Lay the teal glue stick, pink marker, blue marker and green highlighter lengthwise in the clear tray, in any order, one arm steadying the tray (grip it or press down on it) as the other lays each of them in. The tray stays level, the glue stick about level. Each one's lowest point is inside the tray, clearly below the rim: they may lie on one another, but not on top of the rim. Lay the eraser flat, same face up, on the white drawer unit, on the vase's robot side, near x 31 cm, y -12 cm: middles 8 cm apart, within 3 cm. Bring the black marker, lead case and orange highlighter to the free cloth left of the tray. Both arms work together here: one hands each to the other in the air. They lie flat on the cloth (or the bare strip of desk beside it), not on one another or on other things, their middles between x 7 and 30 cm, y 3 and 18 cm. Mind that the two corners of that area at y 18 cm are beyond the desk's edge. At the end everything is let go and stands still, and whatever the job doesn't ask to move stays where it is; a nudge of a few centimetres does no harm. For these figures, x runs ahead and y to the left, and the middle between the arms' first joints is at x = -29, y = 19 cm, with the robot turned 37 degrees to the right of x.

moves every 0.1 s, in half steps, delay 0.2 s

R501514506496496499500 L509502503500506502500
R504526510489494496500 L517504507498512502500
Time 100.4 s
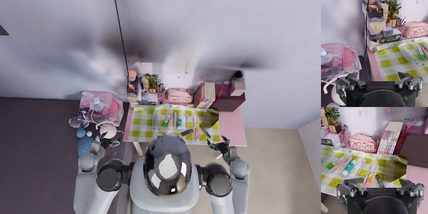C562 R590787351481559579597500524102e582747206 L421790354523560577596500472102e414736208

R508560523478486490460 L537510516497528505460e415480539
R510584535469480487460e659488578 L551514524497542509460e385474562
R516602544463476484460e753398625 L561520524496550511460
R517616540458474481460 L564520528494552511470
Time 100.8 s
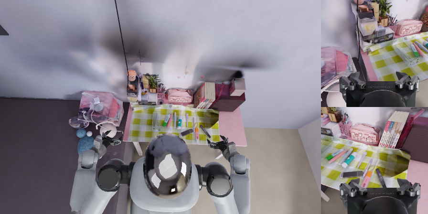C562 R591797355478570568595499532075e601742218 L428791357535561571589503454074e402734215

R521628531454470477470e711352726 L566518531496554511482
R526622534456470477482 L564518532496554511491
R532592533468478479494 L564522532494554511500e399452657
R529576528473484482500e535454658 L562520532496554511500e408432676
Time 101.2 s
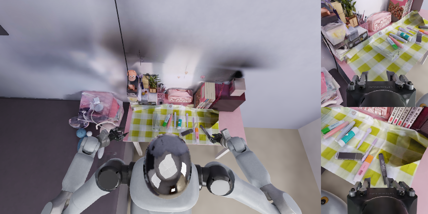C562 R592817362476586545588500547036e637725246 L441794362552566554568507427046e382730235

R530548519482490487500e518464608 L560522530494552511500
R531530513488494490500e512472569 L555520525495544509500
R528514509495498493500e506480535 L526516520498530511500
R513502504 L534518521495536509500e528594570
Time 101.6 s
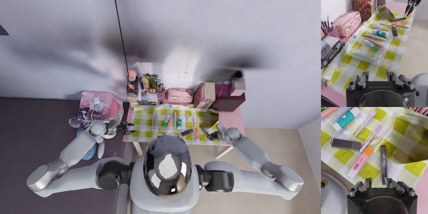C562 R593828366479593530584501555033e644718270 L456797368564571529535507406044e366720269

L556516531495548509500e556646592
L572512542495552509500
L568512543497550509500
L566514540497550509500
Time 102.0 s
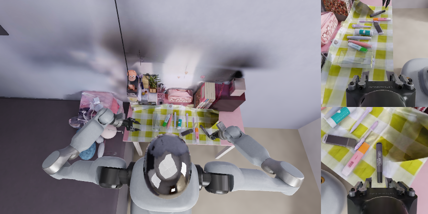C562 R596829367481594529583500555033e645716274 L465801371564577506503505400044e372732290

L563516536495552509500
Re502488510 L552512534495542509500e565494621
Re502488510 L537512528495530507500e549476597
L513510516497516507500
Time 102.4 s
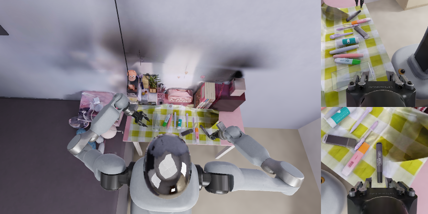C562 R595829367480594529583501555033e645715274 L481803378555581479463502407044e388744317

L508506509498506502500
L499504504e496482513
Le493482509
L494502501
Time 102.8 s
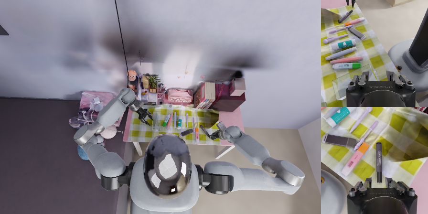C562 R596829367481594529583500555033e645714275 L483805380552581474456500410044e393742326

L498500500
hold
hold
hold
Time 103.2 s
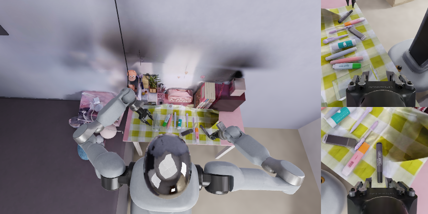C562 R596829367481594529583500555033e645715275 L483805381552582474456500410044e392740327

R494506511
R488510524
R482516536
R482520540
R490524526
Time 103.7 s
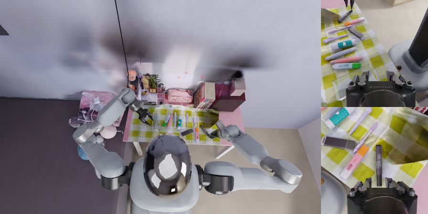C562 R594831370481594529583500555033e645717277 L482805380551582474456500410044e392740327

R496528511
R500530500
R498528498e497502517
R499520496e501494516
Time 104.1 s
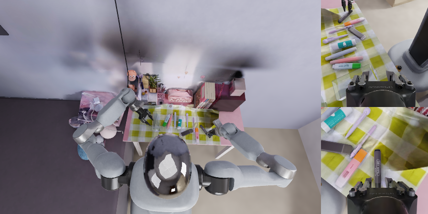C562 R593835375481594529583500555033e643721283 L482805380552582474456500410044e392740327

R500506500
R500502502500498500467
R500502500500498500467
R498502500500500500478
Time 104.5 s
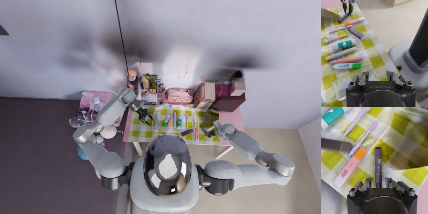C562 R593838374481594529583500556023e643721285 L482805380552582474456500410044e392740327

R498500500500500500483
R498486498500500500483
R498472498500500500483
R498442502e509464494
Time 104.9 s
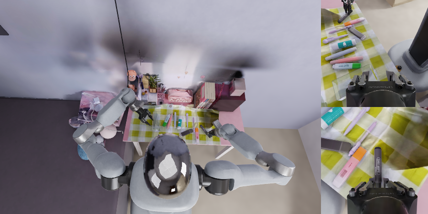C562 R593838374481594528583500556018e644719284 L482805380552582474456500410044e392740327

R499422504e511448494
R499434504
R498456502
R498480498
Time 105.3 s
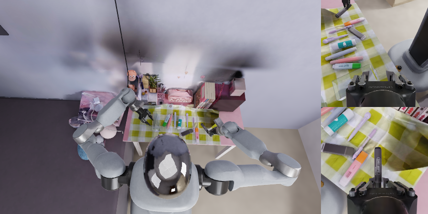C562 R593826374481594529583500555018e645713283 L482805380552582474456500410044e392740327

R500492500
hold
hold
hold
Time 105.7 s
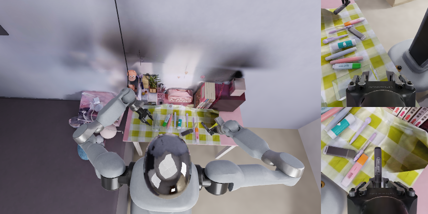C562 R592824374481594529583500555018e645710284 L482805380552582474456500410044e392740327

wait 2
R488498500500496500490
R473496498
R435492497500488500490 Le490474510
R404488496500482500490 Le486464513
R380484496500478502490 L494502501
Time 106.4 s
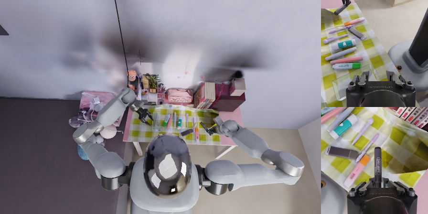C562 R589823374480594528582500557018e645709286 L483805380552582474456500410044e392739327

R375484495500478500490
R373484493500478500490e472480600
R373482495500476500490 Le488460514
R375482495500476500490 Le487452516
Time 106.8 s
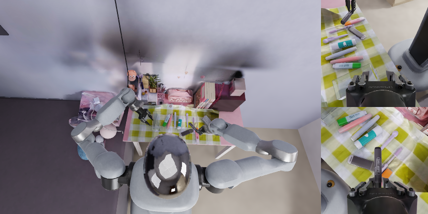C562 R563820373476594525573500569018e641706303 L482805380551582474456500410044e390735329

R373484493500478500490 L490502504
R373486493500478500490
R373486493500476500490
R375484495502476500490 L504502497e494466513
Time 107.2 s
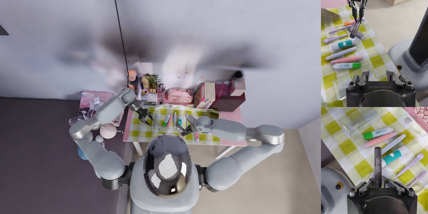C562 R541818372473594521563501577018e633705321 L482805381551582474455500410044e389731330

R378486498502478500490 L506504499e494464515
R390488496500482500490e414482582 L515514491
R405488500502484500490e418480569 L530522483
R440492504502488500490 L544530474
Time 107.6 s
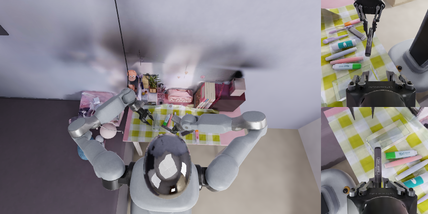C562 R516815369470594516551501586018e618704339 L483806380552582475456500410044e389728332

R464496504502494500490 L550538469
R487498506e471468519 L546534472e517504515
R492498503e473454519 L536528476e515500514
R503500506 L520514488
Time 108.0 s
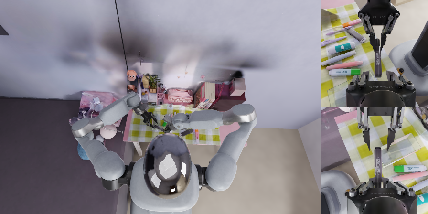C562 R504813369469594515545501589018e607700348 L493813376552582474456500410044e391731333

L511506494
Re476464512 L503504495500502500460
R496500501e468452516 L501504496500502500460
R503500506 L499504496500500500467
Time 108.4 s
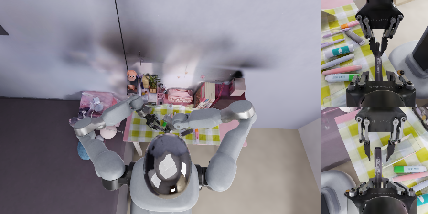C562 R504813369469594515545501589018e604695350 L496814374552582474455500411033e393731334

R500500500 L500504498500500500481
L500502498500500502481
L498500500500500502481
hold
